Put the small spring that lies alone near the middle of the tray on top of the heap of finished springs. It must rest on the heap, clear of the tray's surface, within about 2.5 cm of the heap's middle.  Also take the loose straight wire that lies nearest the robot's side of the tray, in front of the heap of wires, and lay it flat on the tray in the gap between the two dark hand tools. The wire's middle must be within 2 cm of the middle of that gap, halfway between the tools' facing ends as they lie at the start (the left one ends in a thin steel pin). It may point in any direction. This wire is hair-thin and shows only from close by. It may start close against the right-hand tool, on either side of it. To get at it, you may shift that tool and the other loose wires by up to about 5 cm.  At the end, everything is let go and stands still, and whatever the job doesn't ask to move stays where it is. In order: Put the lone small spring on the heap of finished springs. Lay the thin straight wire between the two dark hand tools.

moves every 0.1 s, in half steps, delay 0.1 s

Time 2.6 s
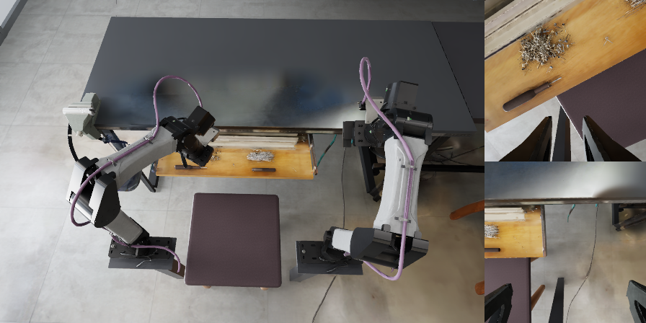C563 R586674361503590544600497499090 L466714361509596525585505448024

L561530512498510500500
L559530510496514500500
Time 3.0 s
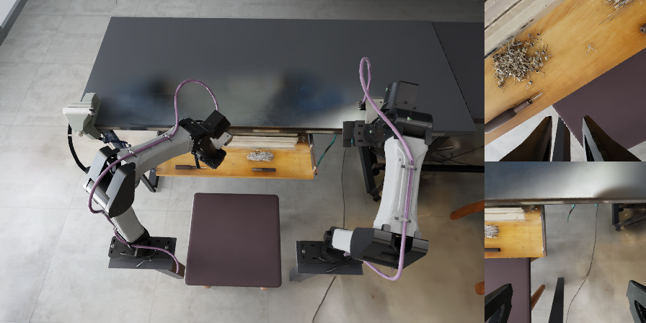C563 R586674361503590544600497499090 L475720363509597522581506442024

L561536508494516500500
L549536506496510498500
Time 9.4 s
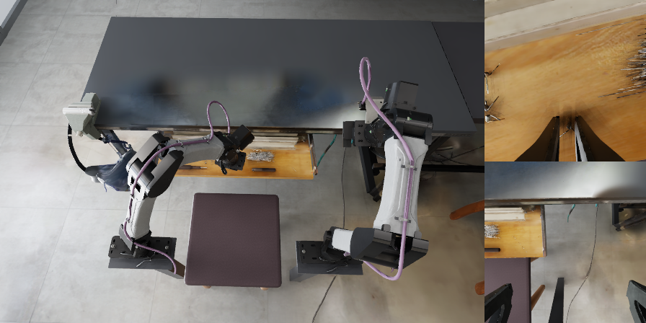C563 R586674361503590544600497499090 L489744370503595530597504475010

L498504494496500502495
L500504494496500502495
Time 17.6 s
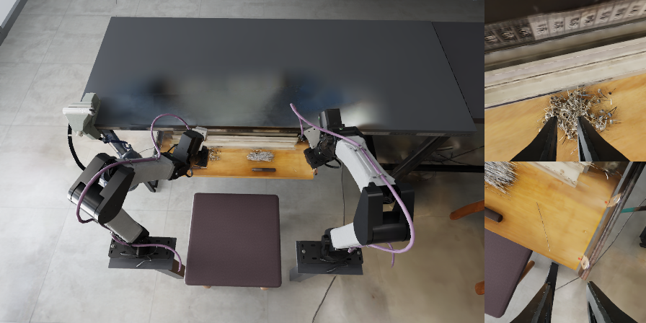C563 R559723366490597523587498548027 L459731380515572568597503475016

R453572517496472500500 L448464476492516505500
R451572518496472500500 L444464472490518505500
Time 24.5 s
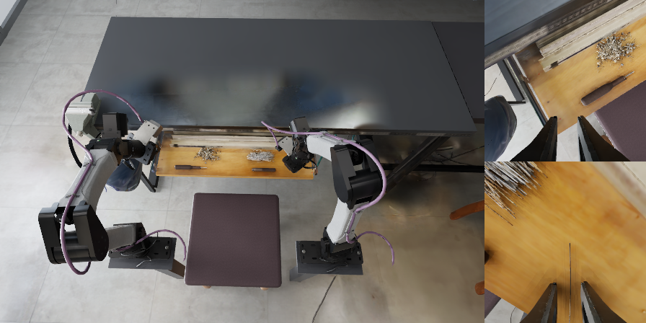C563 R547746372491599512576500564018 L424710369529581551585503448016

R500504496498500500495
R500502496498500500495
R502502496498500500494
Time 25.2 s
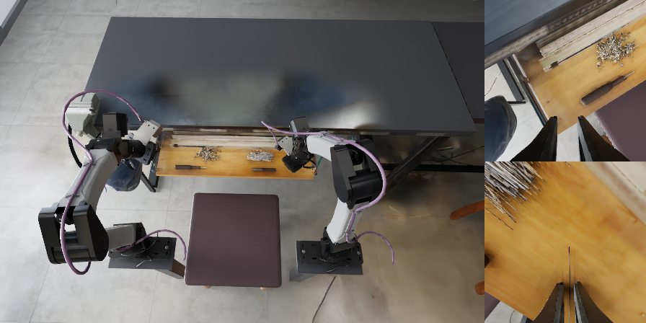C563 R547746372490599513576500564004 L424710369529581551585503448016

R505504492
R506504494
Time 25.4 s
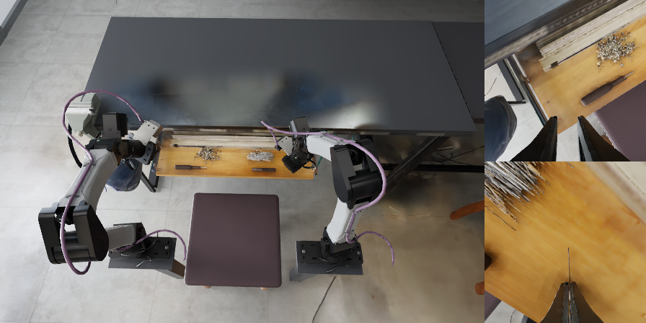C563 R546746372489599512576500565000 L424710369529581551585503448016

R506504494
R506494494
R506486494
R504474496
R502462500
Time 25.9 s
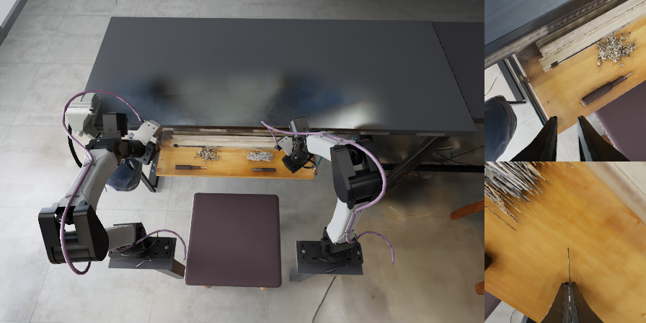C563 R547746372490599512576500565000 L424710369529581551585503448016

R496446506
R489432517
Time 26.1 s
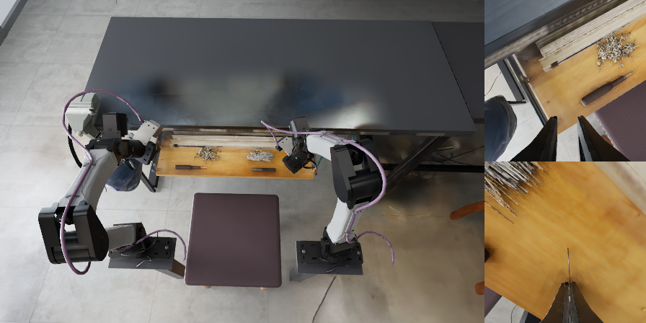C563 R548745371493599509577500564000 L424710369529581551585503448016

R487438519
R487452513
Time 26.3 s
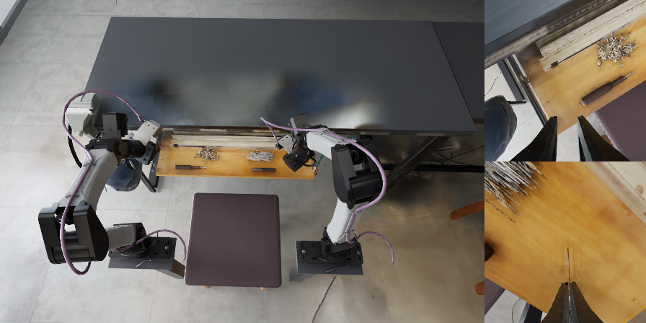C563 R547742373493599510577499564000 L424710369529581551585503448016

R490464503
R492466503
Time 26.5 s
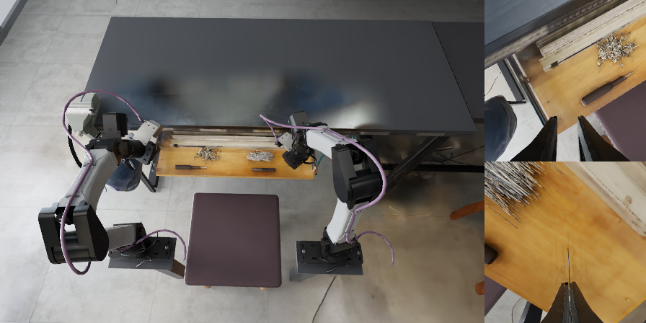C563 R547742372493599509577500564000 L424710369529581551585503448016

R490466507504500506500
R491466511506500506500
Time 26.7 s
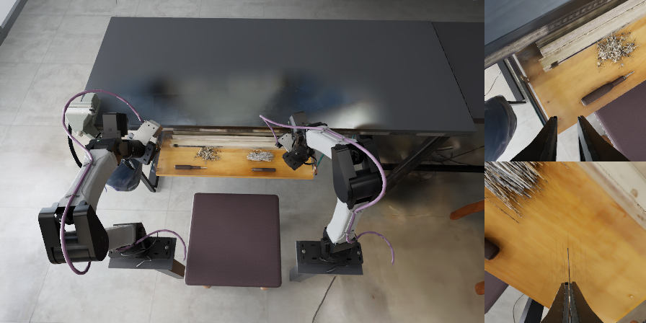C563 R547742372493599508577500564000 L424710369529581551585503448016

R491468511506500506500
R491472511506500506500
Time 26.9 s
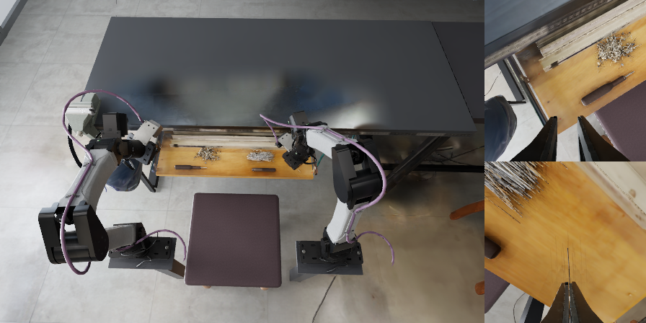C563 R547740372493599509577500564000 L424710369529581551585503448016

R492480507504500504500
R494492502
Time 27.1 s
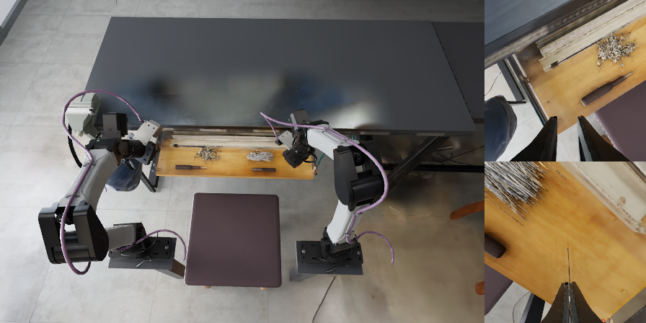C563 R547738374492599511577499564000 L424710369529581551585503448016

hold
hold
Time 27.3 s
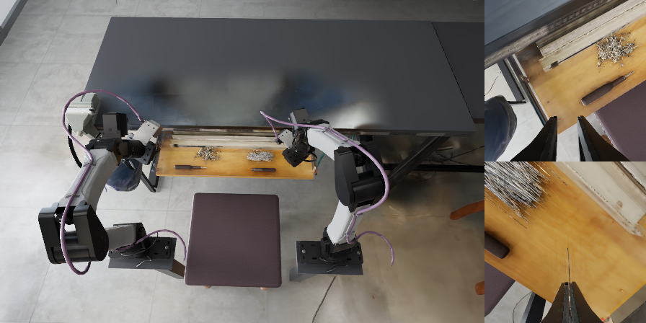C563 R546737373492599511577500564000 L424710369529581551585503448016

hold
hold
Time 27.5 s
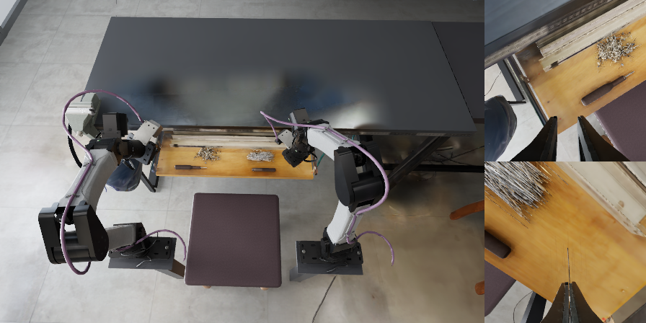C563 R546737373491599511577500564000 L424710369529581551585503448016

R470502496500492500500
R439502494500482500500
R427502493500480500500
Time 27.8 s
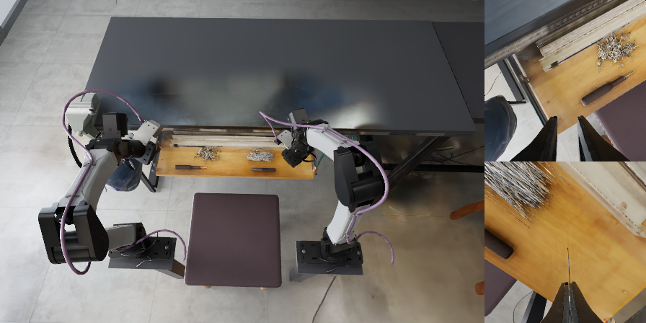C563 R542737373491599511574500567000 L424710369529581551585503448016

R421506496500478500500
R425516493496480498500
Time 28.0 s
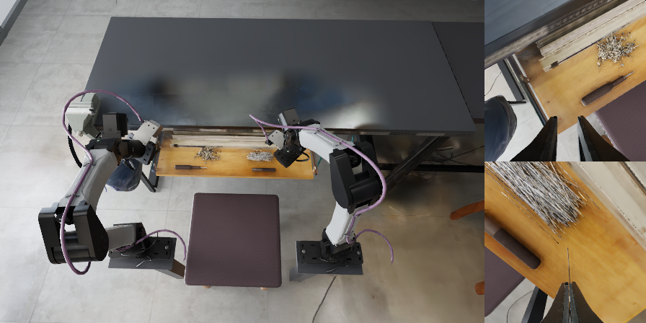C563 R535735373489599513569499572000 L424710369529581551585503448016

R433522491494482496500
R429522489494480496500
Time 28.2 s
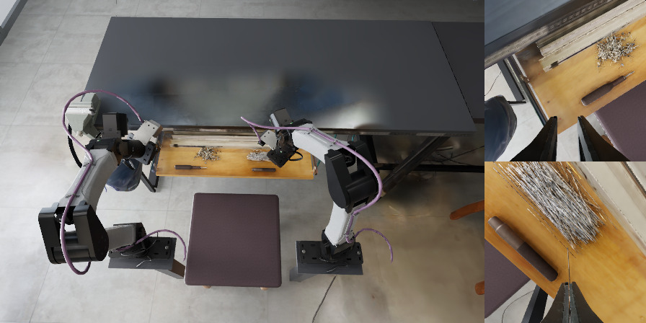C563 R528735373488599512564499576000 L424710369529581551585503448016

R427522489494480496500
R431520491496480496500
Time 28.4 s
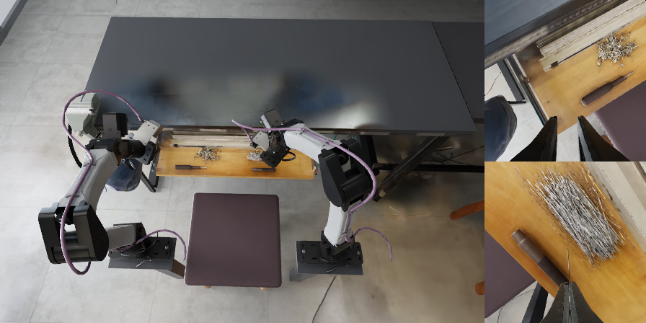C563 R522735372487599511560499580000 L424710369529581551585503448016

R429522489496480496500
R429522487494478494500
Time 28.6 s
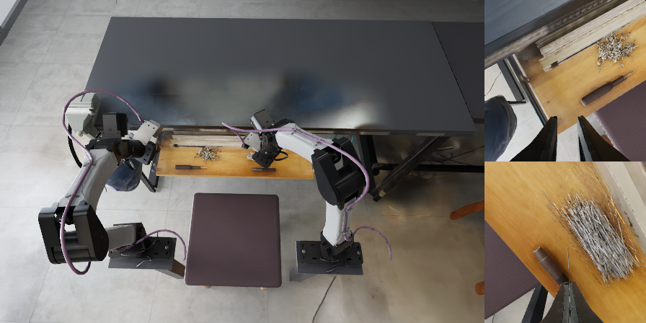C563 R515735371486599511555499584000 L424710369529581551585503448016

R433522491494480494500
R429524489494478494500
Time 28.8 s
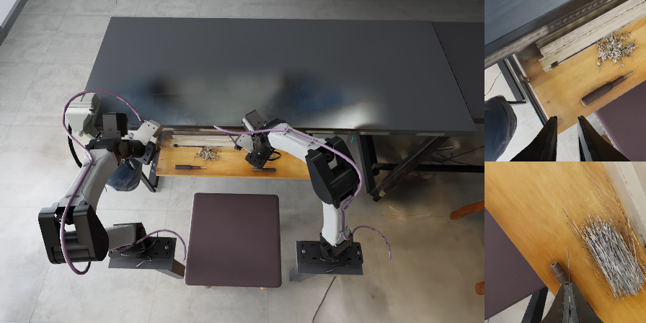C563 R508735371486598510550499587000 L424710369529581551585503448016

R429526487494474494500
R441526488494476494500
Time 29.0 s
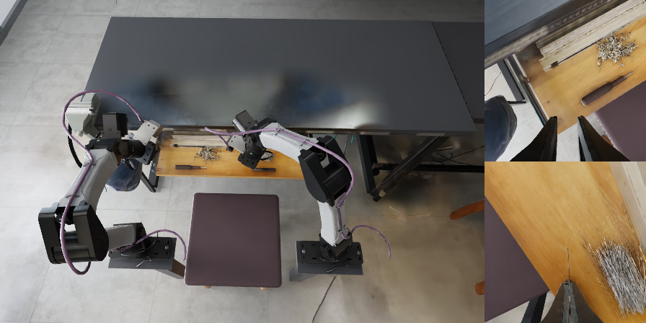C563 R501735371485599509545499589000 L424710369529581551585503448016

R453528487496478494500
R465530489495480492500
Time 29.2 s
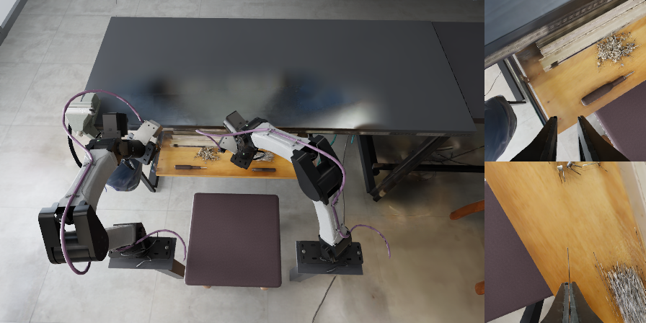C563 R496735370484598508540499592000 L424710369529581551585503448016

R471536492495486492500
R471540494496490494500
